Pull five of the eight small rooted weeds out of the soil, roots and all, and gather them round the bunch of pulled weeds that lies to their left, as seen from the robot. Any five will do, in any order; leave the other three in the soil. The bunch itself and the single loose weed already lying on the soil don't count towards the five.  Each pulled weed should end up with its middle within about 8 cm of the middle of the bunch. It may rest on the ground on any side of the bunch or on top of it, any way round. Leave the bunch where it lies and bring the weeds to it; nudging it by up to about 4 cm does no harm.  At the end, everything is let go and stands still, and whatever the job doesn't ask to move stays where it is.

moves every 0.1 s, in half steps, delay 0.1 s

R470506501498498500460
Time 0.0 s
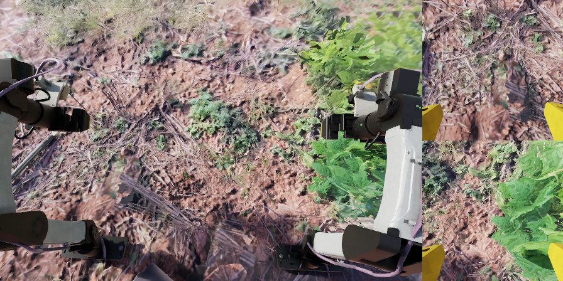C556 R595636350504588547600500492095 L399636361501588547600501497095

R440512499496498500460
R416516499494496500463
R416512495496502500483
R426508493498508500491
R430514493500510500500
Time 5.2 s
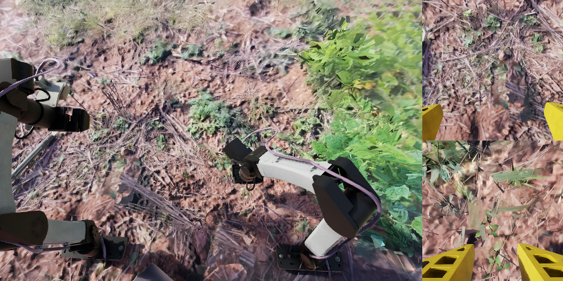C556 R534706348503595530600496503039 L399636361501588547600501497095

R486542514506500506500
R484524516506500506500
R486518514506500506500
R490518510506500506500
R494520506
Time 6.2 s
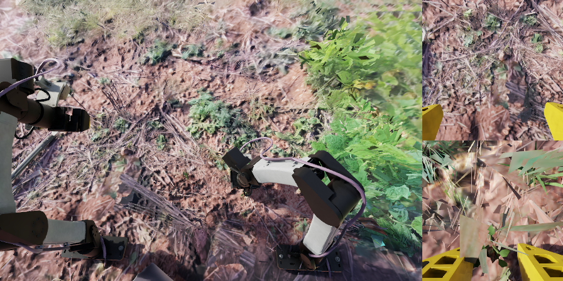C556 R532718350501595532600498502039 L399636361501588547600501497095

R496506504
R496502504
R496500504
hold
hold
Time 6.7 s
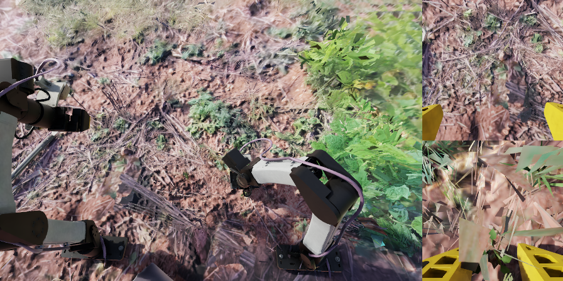C556 R532719350501594533600499502039 L399636361501588547600501497095

hold
R500500500500500500461
R500500500500500500461
R500500500500500500484
R500500500498500500488
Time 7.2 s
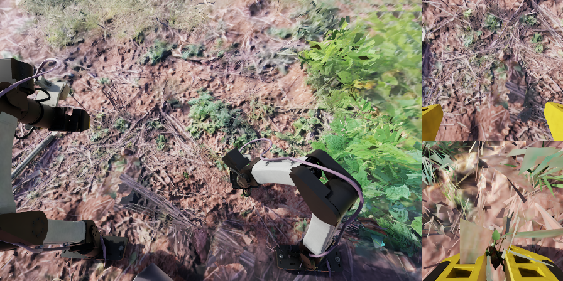C556 R532719350500594533600499502013 L399636361501588547600501497095

R500500500500500500488
R500500500500500500488
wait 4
R500488500
R500476500
R500452500500498500490
R498428502500496500490
R486390504506484502490
R474358506510472506490
R448376511510466506490
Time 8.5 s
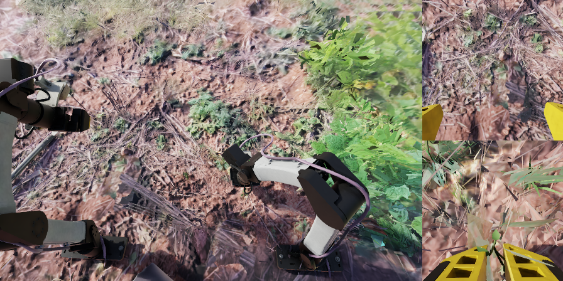C556 R531711351500594533600498505013 L399636361501588547600501497095

R428412509508464504490
R416448505504466500490
R414476503502468500490
R412490507502470500490
R410492514504472502490
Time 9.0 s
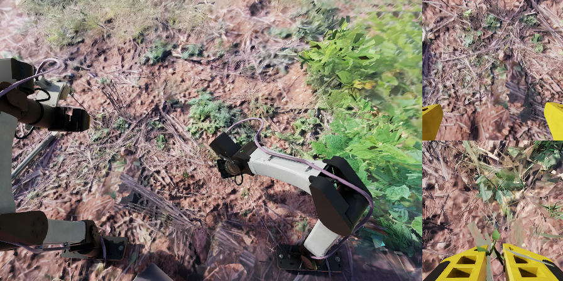C556 R517697354491592539597499524013 L399636361501588547600501497095

R430488511502478504490
R426484513504478506490
R420484515506476508490
R402486518506472508490
R422488513506478506490
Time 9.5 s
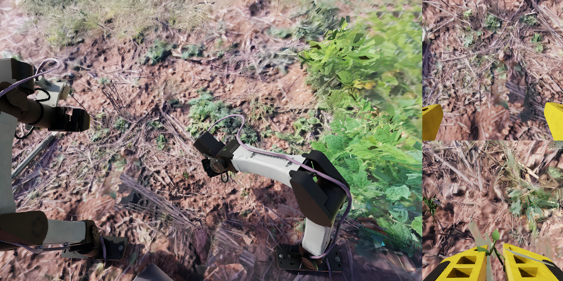C556 R503698356487591539593498537013 L399636361501588547600501497095

R422498515506476508490
R422508515506474508490
R410514520508472510490
R428506513506478510490
R448512509506478510490
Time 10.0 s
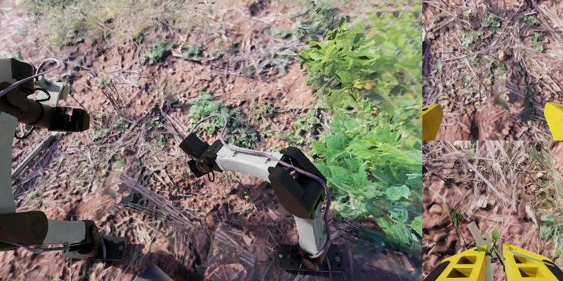C556 R491702359482590539587497549013 L399636361501588547600501497095

R464516509508480510490
R470524509508480510490
R478534504504482508490
R482532502502488506490
R482522504502492508490
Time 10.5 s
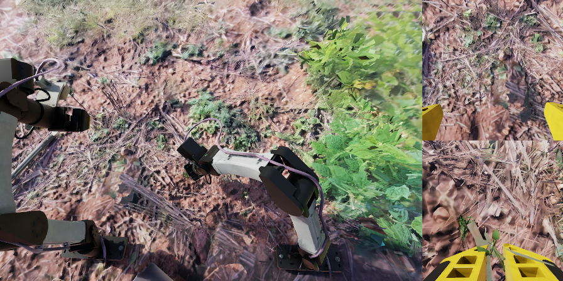C556 R487708359477589539582497556013 L399636361501588547600501497095

R484516504502494508490
R486514504502494508490
R488516502500494506490
R488518502500496506490
R490518502500496506490
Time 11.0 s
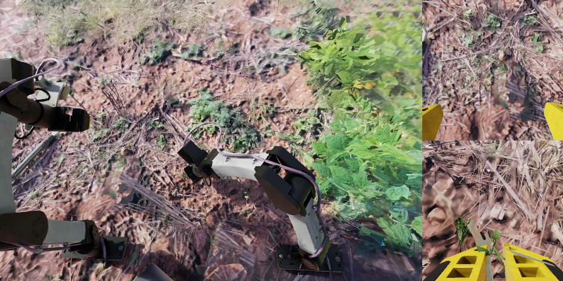C556 R486711359475588540582497558013 L399636361501588547600501497095

R490512502500496506490
R490504502500496504490
R490500502500496506490
R490498502500496506490
R490498502500496504490
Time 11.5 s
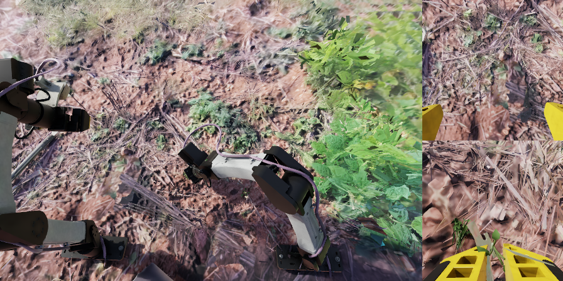C556 R486713359475588540582497558013 L399636361501588547600501497095

R492498500
R494500500
R494500500
R496500502
hold
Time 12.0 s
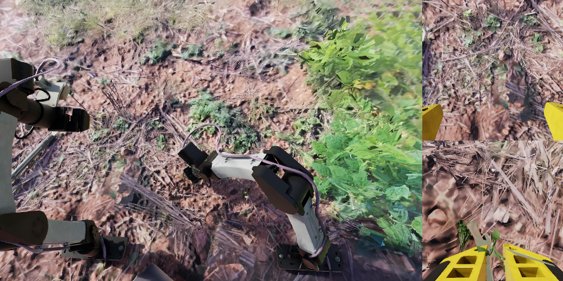C556 R485713359473588540581498559013 L399636361501588547600501497095

hold
hold
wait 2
R498498502500500502526
R498498502500500502526
R498498500500500502520
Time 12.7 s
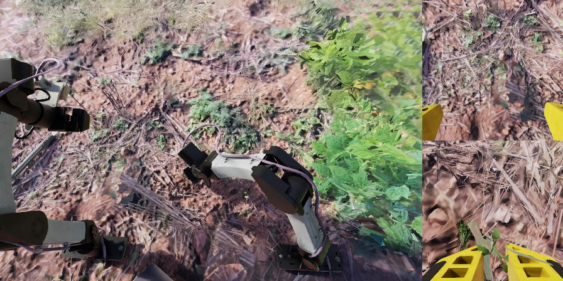C556 R485714359472588539580499559028 L399636361501588547600501497095

hold
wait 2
R502482500
R502468500
R522448504498506498500
R542428507498512500500
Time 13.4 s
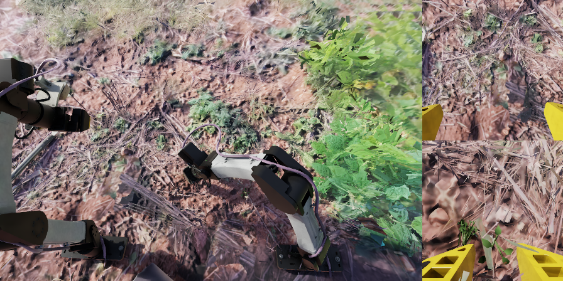C556 R485714359473588538580499560038 L399636361501588547600501497095

R566426515498518502500
R584432521498524502500
R598458516496526500500
R604482508492526496500
R602490504490526496500
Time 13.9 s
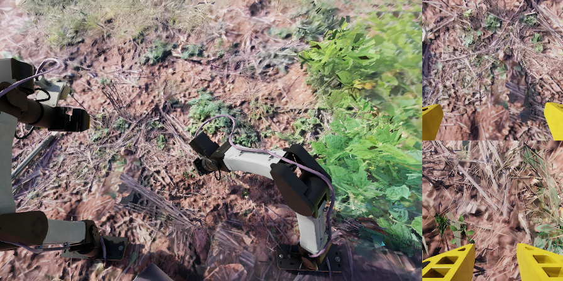C556 R497706363477589540586499551038 L399636361501588547600501497095

R598484506492526498500
R596478508494526500500
R596476508496524500500
R594478506494524500500
R594482506494524500500
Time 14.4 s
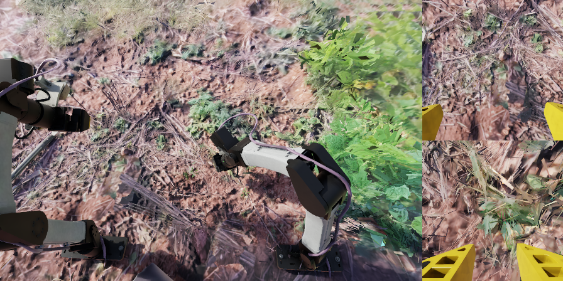C556 R516706365486591538593499536038 L399636361501588547600501497095

R594484504494524500500
R594484502494524500500
R594484502494524500500
R594484504494524500500
R594484502494522498500
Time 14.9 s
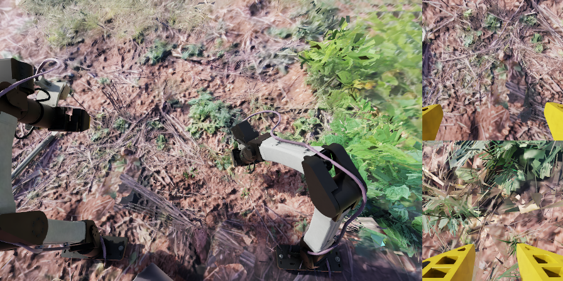C556 R534705369493593536598500520038 L399636361501588547600501497095

R594492500492522498500
R592496498492520498500
R588500497492520498500
R560498493494512498500
R538510491
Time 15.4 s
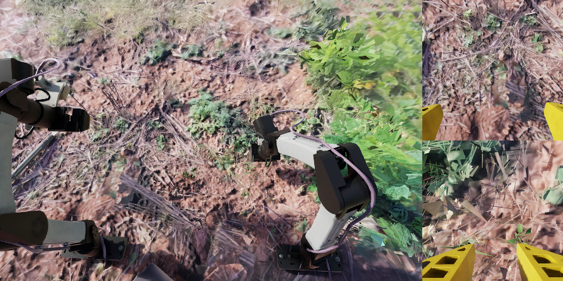C556 R552707372499594533600500504038 L399636361501588547600501497095

R526522490
R524532490
R522530496
R514530498
R508528498
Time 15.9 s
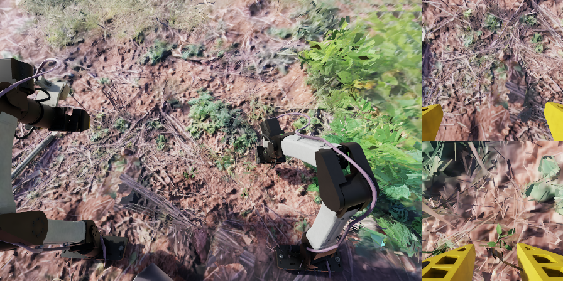C556 R557711371500595532600499503038 L399636361501588547600501497095

R506526496
R506524496
R506522496
R506522494
R506520494
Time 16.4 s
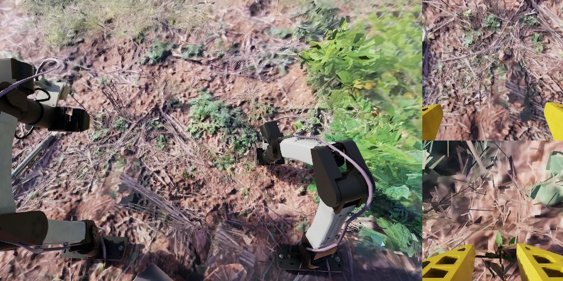C556 R557715372500594533600499503038 L399636361501588547600501497095

R508516492
R508510492
R508508492
R508506492
R508508490
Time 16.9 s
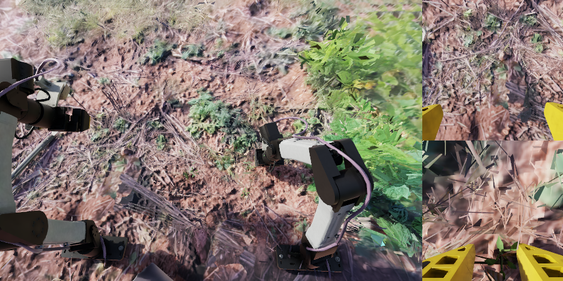C556 R557716372499594533600499503038 L399636361501588547600501497095

R508508490
R506506490
R504504494
R502502496
R502502496
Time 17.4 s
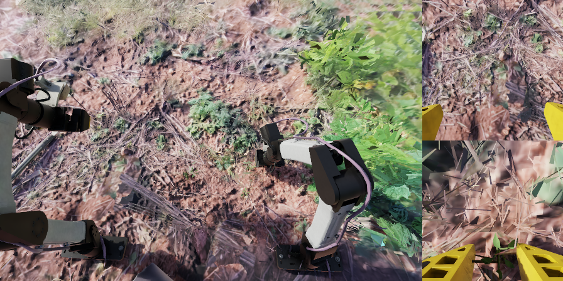C556 R558717371500595532600499503038 L399636361501588547600501497095

hold
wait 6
R500500500500500500462
R500500500500500500462
R500500500500500500484
R500500500500500500488
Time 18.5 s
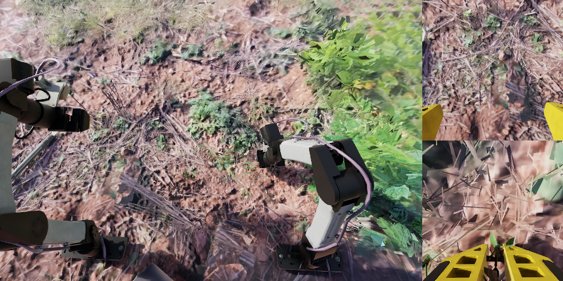C556 R558717371500595532600499503013 L399636361501588547600501497095

R500500500500500500488
R500500500500500500488
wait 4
R500488500
R500476500
R500452500
R498428502
R482390500504494502490
R466358501508490502490
R438376503512484504490
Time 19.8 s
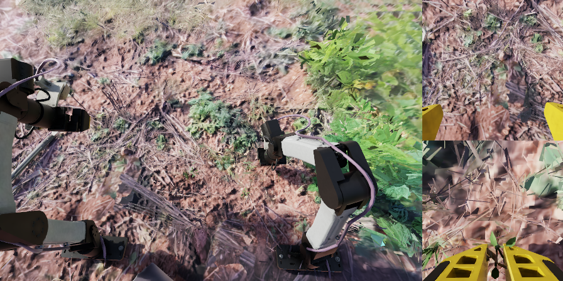C556 R558710370500595530600499503013 L399636361501588547600501497095

R416414497510480502490
R406452488504480502490
R436472489502488500490
R436476501506492502490
R428482505508492502490
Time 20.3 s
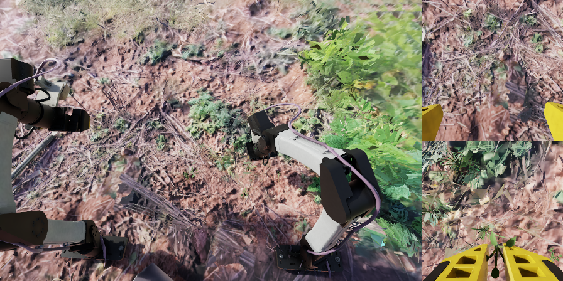C556 R544698369494594533599500516013 L399636361501588547600501497095

R410484506510488502490
R426482507510490502490
R430480511512492502490
R424480513514492504490
R408480516514488504490
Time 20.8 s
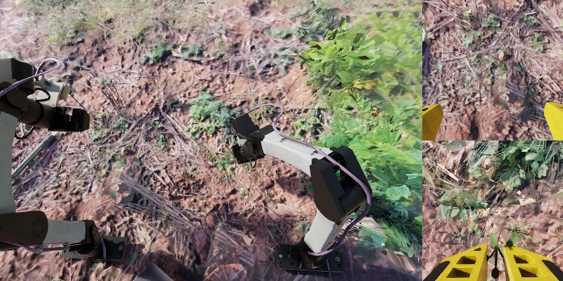C556 R531698367491594532597501526013 L399636361501588547600501497095

R422480513514490504490
R422478515514492504490
R420478515514492504490
R404478514516488504490
R422480509514490504490
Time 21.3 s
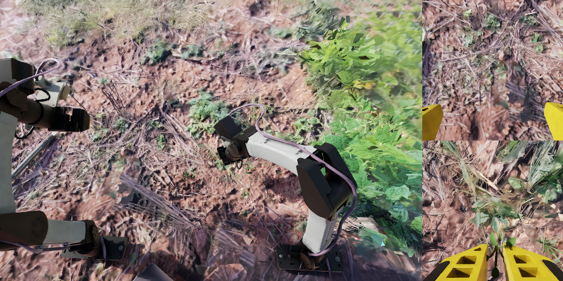C556 R516698366487593534594501535013 L399636361501588547600501497095

R424480509512492504490
R420478513514492506490
R404478514514488506490
R422482505512490504490
R422482505512490504490
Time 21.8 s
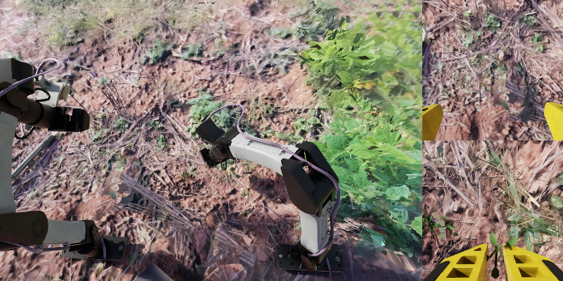C556 R501698366482592535590501544013 L399636361501588547600501497095

R420480507512490504490
R404480508514488506490
R422482503512490504490
R426496501510488504490
R426508503512486502490
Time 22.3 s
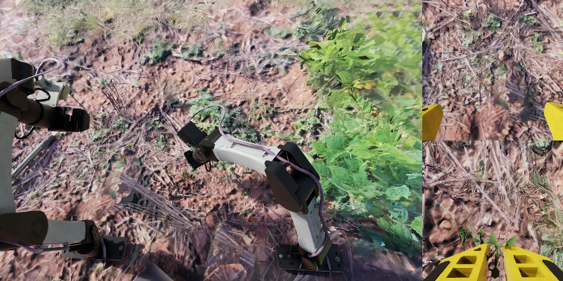C556 R487698365477590536586501552013 L399636361501588547600501497095

R416514505512484504490
R432506503512488504490
R450510505512492506490
R468512511512496506490
R472520514512496508490
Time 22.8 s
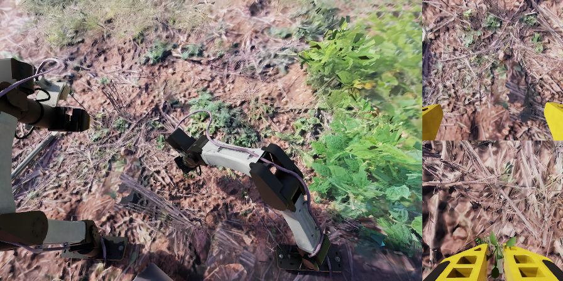C556 R478704364475590535582500558013 L399636361501588547600501497095

R478530508510496504490
R482532504508498502490
R482524506508498504490
R482514506508500504490
R482512504508500504490
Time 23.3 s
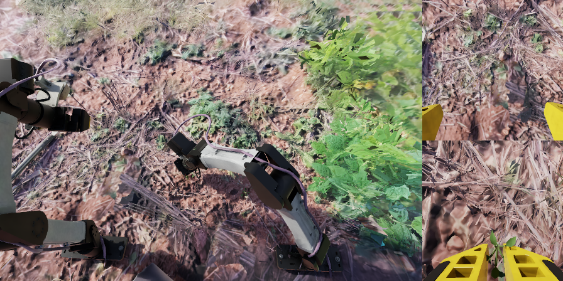C556 R477710364474590536581500559013 L399636361501588547600501497095

R484512504508500504490
R486516504506500504490
R486514502506500502490
R484508504506500502490
R486502504506500502490
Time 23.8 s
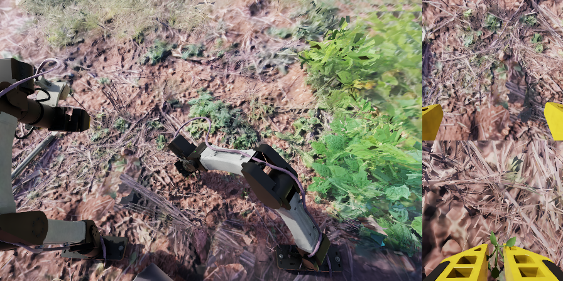C556 R477713365474589537581500559013 L399636361501588547600501497095

R486498504506500502490
R486496502506500504490
R486496502506500504490
R486496502506500502490
R488498502506500502490
R490498500
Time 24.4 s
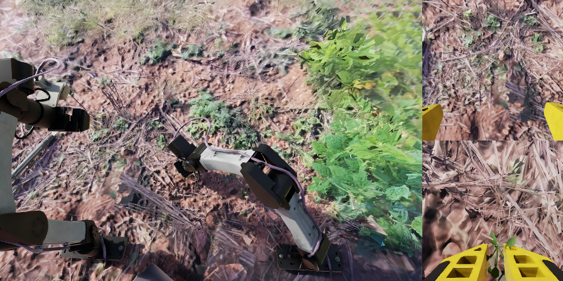C556 R476713365473589538581500559013 L399636361501588547600501497095

R494498502
hold
hold
hold
hold
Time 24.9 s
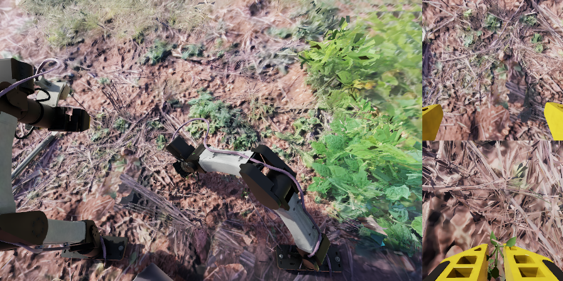C556 R475713365472588539581499559013 L399636361501588547600501497095

hold
R502500500500500500526
R502500500500500500526
R502500500500500500520
hold
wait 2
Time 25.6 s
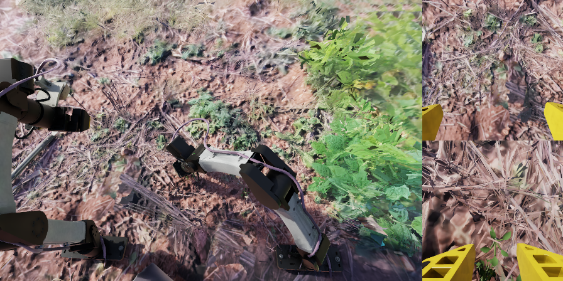C556 R475713365472588539581499559038 L399636361501588547600501497095

R500482500
R500466502
R522448502498508500500
R542428503496516500500
R566424507496522502500
R586430509496526502500
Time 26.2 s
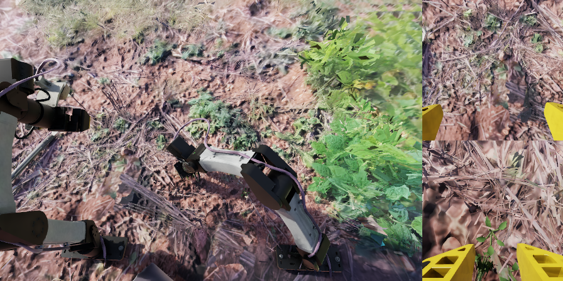C556 R478712364475589538582498557038 L399636361501588547600501497095

R602450510496528500500
R576466509496522500500
R572474505496522500500
R572472505498522502500
R588468505496526502500
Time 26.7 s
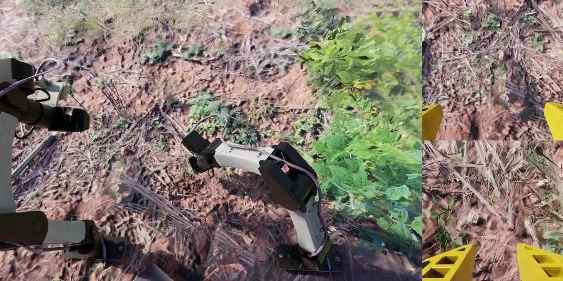C556 R493708364483591537589499545038 L399636361501588547600501497095

R568462511500522504500
R566462513500522504500
R572468507500522504500
R588472503498524502500
R570472507498520502500
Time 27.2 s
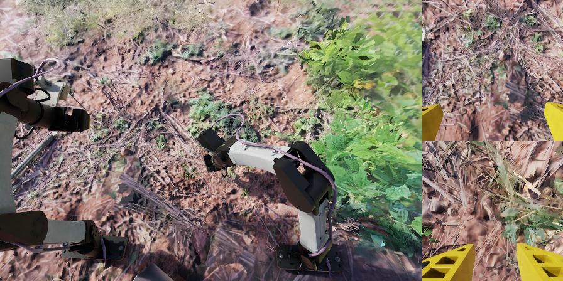C556 R508708365489593536594499533038 L399636361501588547600501497095

R566468509500520504500
R570472505498520502500
R588476501496524502500
R568472503498520502500
R566480501498520502500
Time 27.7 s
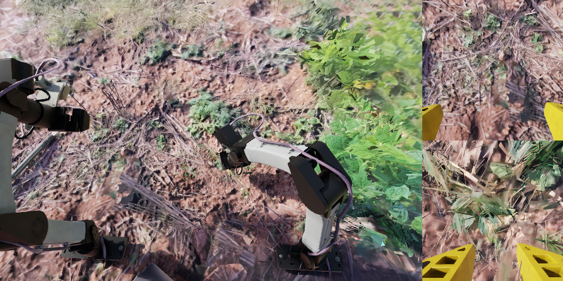C556 R524707366495594535598498519038 L399636361501588547600501497095

R568490499496520502500
R580498497494522500500
R564492501498520502500
R540502501500514504500
R520512502502508506500
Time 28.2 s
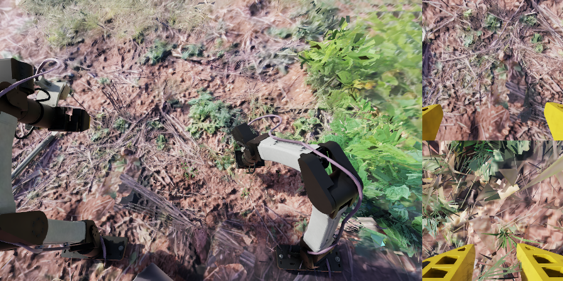C556 R538709366501595531600497506038 L399636361501588547600501497095

R514518504502506506500
R508516506502504506500
R504518508502504504500
R500522504
R502524502
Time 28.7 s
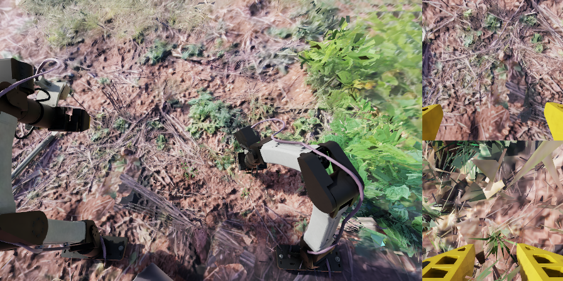C556 R540713366501594533600498504038 L399636361501588547600501497095

R502520500
R502518502
R502518502
R502518500
R502512500
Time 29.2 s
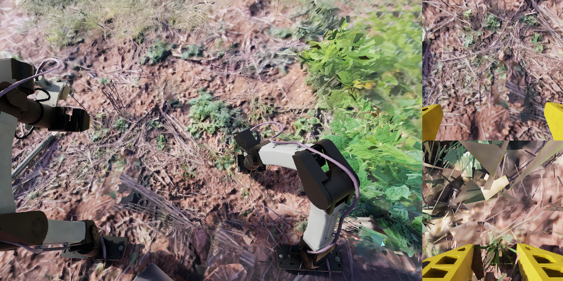C556 R540717366501594533600498504038 L399636361501588547600501497095

R502506500
hold
hold
R504502498
R504502498
